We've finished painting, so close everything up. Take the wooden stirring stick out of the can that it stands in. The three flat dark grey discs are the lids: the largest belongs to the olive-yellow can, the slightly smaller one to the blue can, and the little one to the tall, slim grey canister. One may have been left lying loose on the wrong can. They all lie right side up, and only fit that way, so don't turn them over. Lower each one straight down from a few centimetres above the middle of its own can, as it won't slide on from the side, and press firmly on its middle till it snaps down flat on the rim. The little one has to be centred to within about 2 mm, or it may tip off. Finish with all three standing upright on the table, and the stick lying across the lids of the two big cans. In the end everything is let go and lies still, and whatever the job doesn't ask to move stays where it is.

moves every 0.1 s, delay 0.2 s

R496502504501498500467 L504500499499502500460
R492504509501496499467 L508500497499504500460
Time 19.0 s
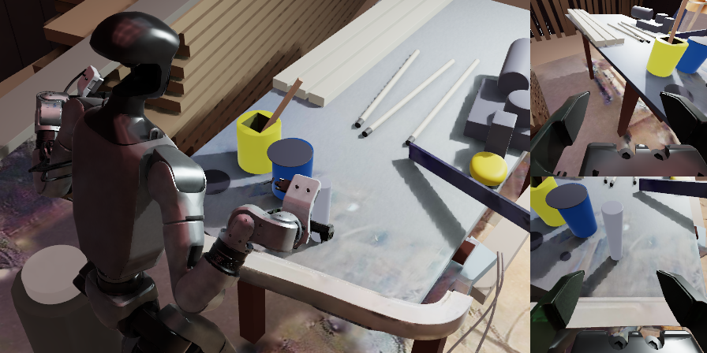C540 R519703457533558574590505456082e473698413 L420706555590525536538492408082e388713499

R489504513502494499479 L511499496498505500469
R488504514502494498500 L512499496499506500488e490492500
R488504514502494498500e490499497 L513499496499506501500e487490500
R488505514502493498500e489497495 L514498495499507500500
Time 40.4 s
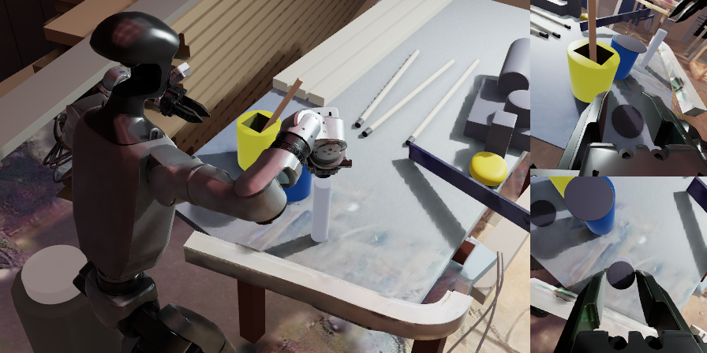C540 R526692480504584554600498496032e497653423 L465705541587528460468470410038e397705532

R501500505
R502500505
R502500506
R501500505
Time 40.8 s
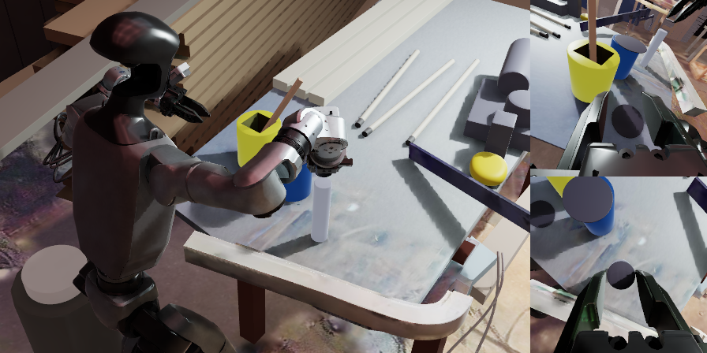C540 R527693481504585553600498496032e497651425 L465705541587528460468470410038e397705532

R500499503
hold
hold
hold
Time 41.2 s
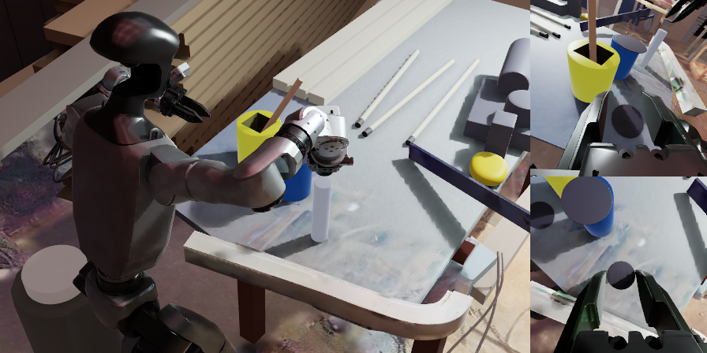C540 R527693482503584553600498496032e497649426 L465705541587528460468470410038e397705532

R500501501502501501504
R501503501
R501506501
R500508501
R499510501
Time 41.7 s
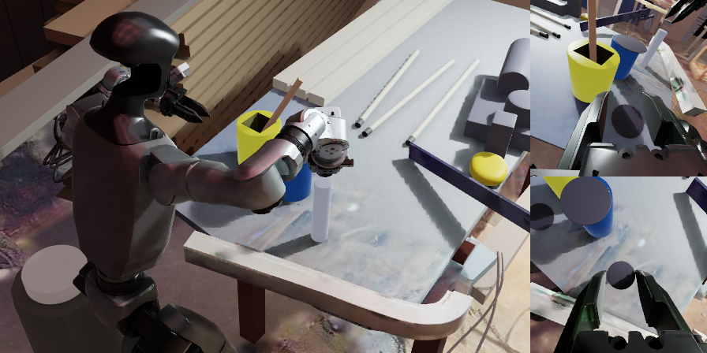C540 R528694482504584554600499495032e497650426 L465705541587528460468470410038e397705532

R499511501
R499511501
R499511501
R498512499
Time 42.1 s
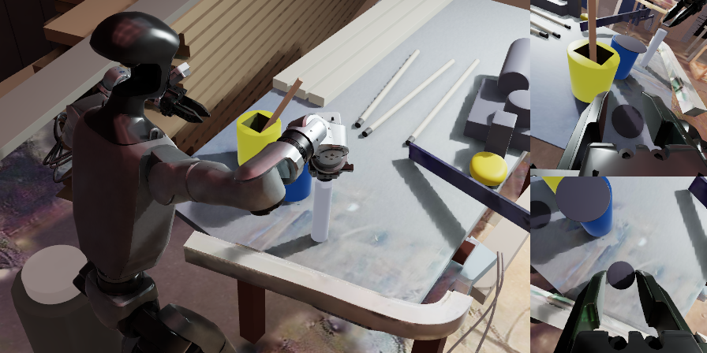C540 R528697482504584555600499495032e497650425 L465705541587528460468470410038e397705532

R498513496499500502500
R498513494497501503500
R497514491495502504500
R497516488494503505500
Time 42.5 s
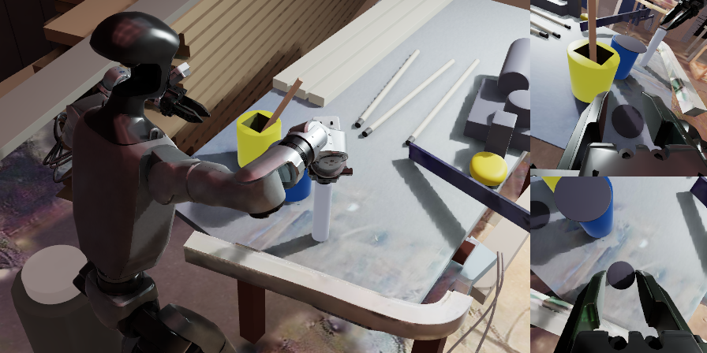C540 R527699483503582557600498497032e497651425 L465705541587528460468470410038e397705532

R496517486494504505500
R496517486494504505500
R496518485493504506500
R495519485492503506500
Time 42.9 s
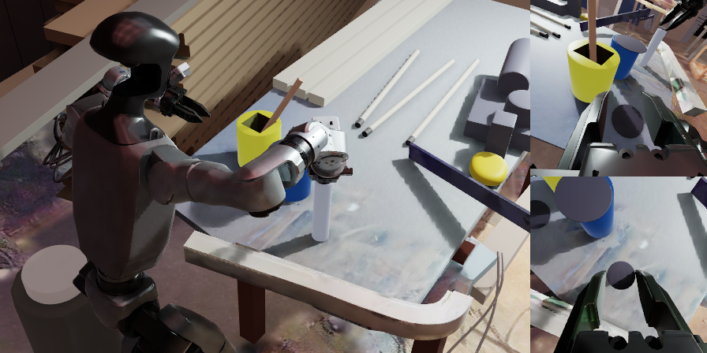C540 R527699483503582557600498497032e498651425 L465705541587528460468470410038e397705532

R495519484492503506500
R495517485493503506500
R495517485493504506500
R495518484493504506500
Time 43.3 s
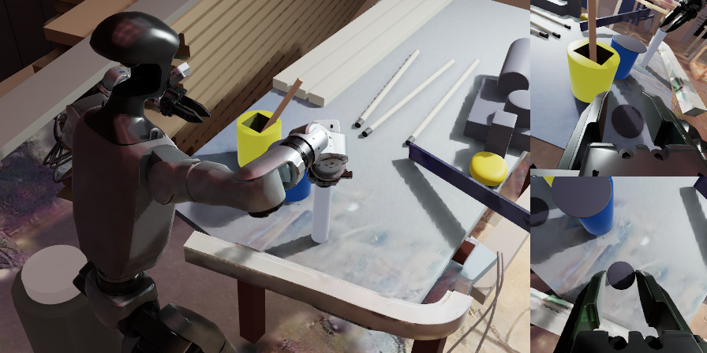C540 R527701482503583555600499496033e498651425 L465705541587528460468470410038e397705532

R495519483492504506500
R494520482492504506500
R494521481491504507500
R494522480490504507500
R493523480490504507500
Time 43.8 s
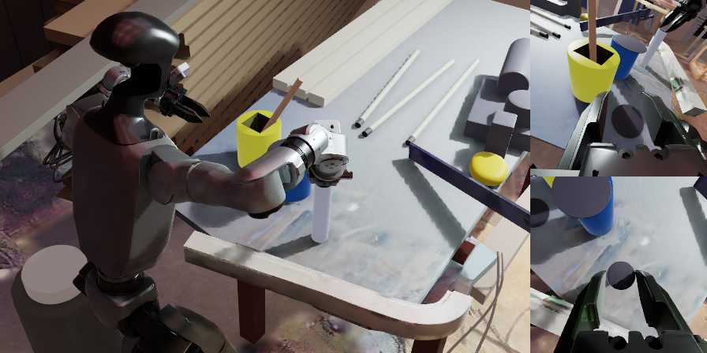C540 R527701482503583556600500496033e498651425 L465705541587528460468470410038e397705532

R493524479490505508500
R493525478490506508500
R492526477489505509500
R492526477489506509500
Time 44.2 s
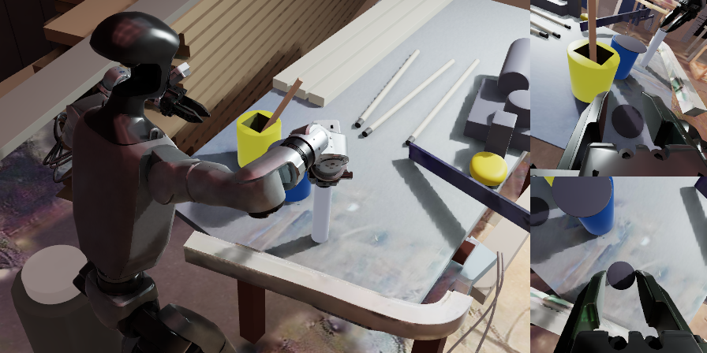C540 R527701482502583555600499497033e498651425 L465705541587528460468470410038e397705532

R492526477489506509500
R492526477490506509500
R492526476489506509500
R492526476489506509500
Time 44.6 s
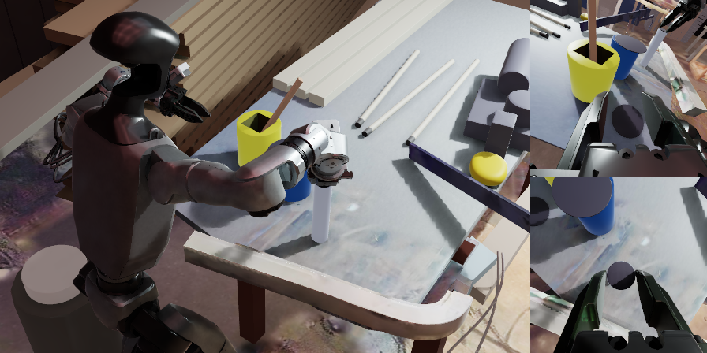C540 R527701482502583555600499497033e498651425 L465705541587528460468470410038e397705532

R492526476489506508500
R492526476489506508500
R492526476489505509500
R492526477489505509500
R492526477489505508500
R492526476489506508500
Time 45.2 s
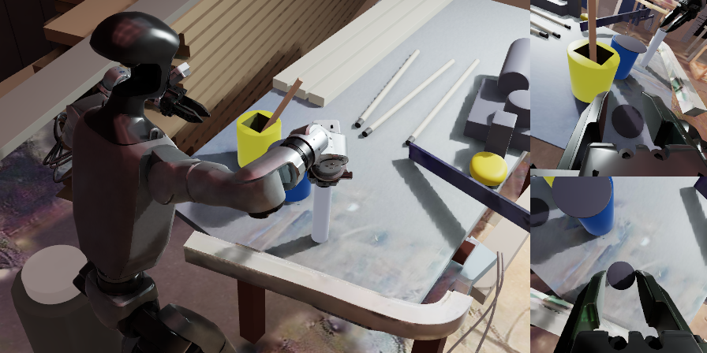C540 R527701482502583556600500496033e498651425 L465705541587528460468470410038e397705532

R492526476489506509500
R492526476489505509500
R492526477489505509500
R492526477489505508500
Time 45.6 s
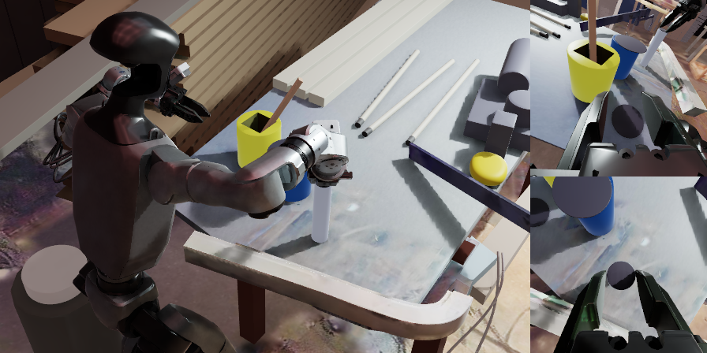C540 R527701482502583556600499497033e498651425 L465705541587528460468470410038e397705532

R492526476489506508500
R500500500500500500500
hold
R500502499
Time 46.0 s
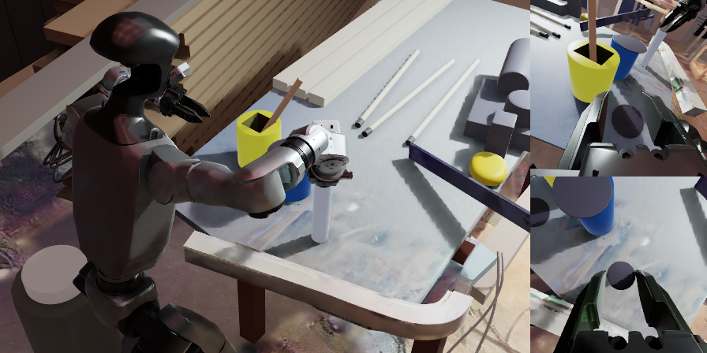C540 R527701482502583556600499497033e498651425 L465705541587528460468470410038e397705532

R499506496
R498506496498501502500
R498506495498501502500
R498506495498501502514
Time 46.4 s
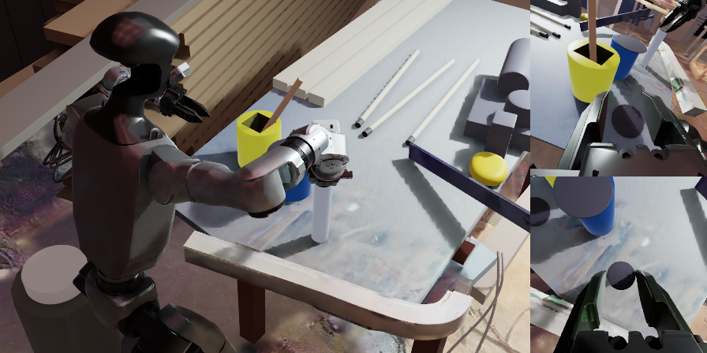C540 R527701482502583556600499497033e498651425 L465705541587528460468470410038e397705532

R498506496498501502513
R498506496498501502508
R498505496498501502500
R498505496498501502500
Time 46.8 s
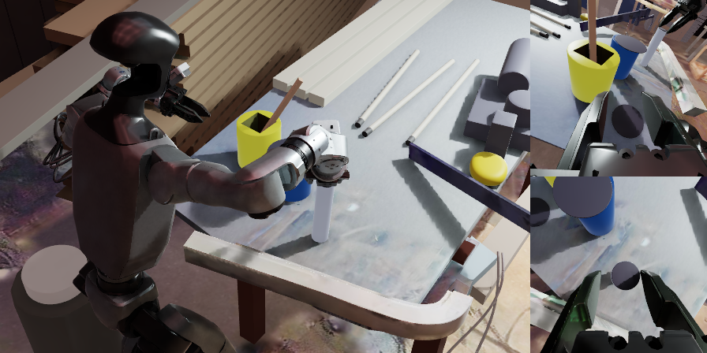C540 R527701482502583556600499497044e498651425 L465705541587528460468470410038e397705532

R498505496498501502500
R498499497501501502500
R498493497503501502500
R499488498506501501500
R501483502507500499500
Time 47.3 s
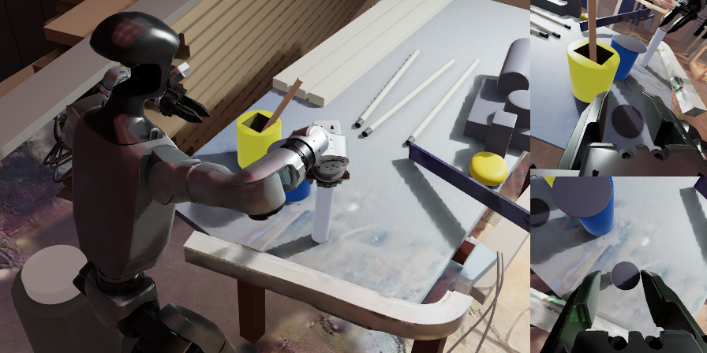C540 R527701482502582557600501496044e498652424 L465705541587528460468470410038e397705532

R501483502507500498500
R502484506509500496500 L502504495504503503500
R503485510512501495500 L504508491507505506500
R503485513514501494500 L505512488509508508500
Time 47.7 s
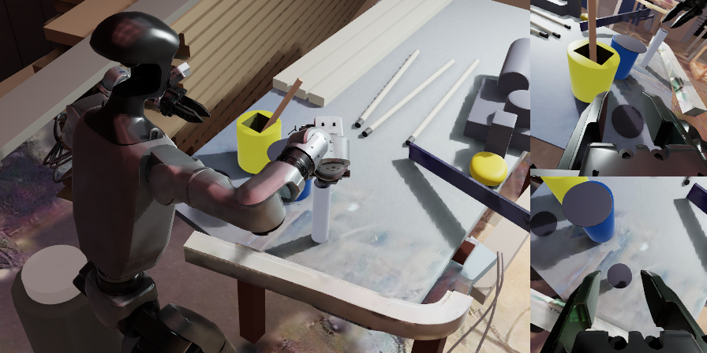C540 R527696482502576564600502494044e498659421 L465705540587528459467471410038e397705532

R504487515514501493500 L505514488509508508500
R504489517515501493500 L504514488510508508500
R504490517514501493500 L505513488510508508500
R500493518513501496500 L504512489510508507500
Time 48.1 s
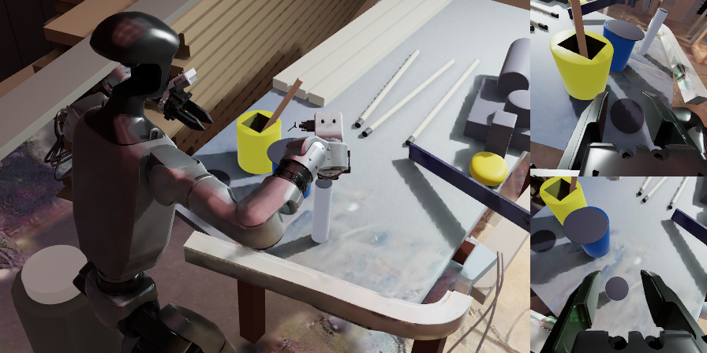C540 R529693486508566574600497492044e497664419 L466708537580539455462476411038e397703534

R499494519512501497500 L504512490508507507500
R498495519512501498500 L503512490508506507500
R497496518512501499500 L503511491507506506500
R495498518510500501500 L502510492506505506500
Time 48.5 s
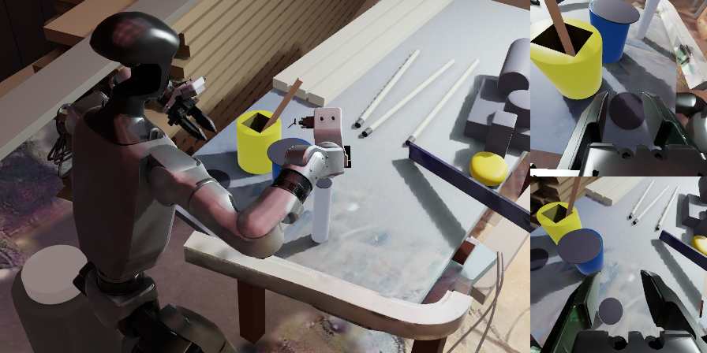C540 R531690492514553583599493488044e498668418 L468711533573550453455483412038e399701537

R493499519508500503500 L502509494506504505500
R492500519507500504500 L502508495506504505500
R492501518507500505500 L502508495506504505500
R492501517506500505500 L502508495506504505500
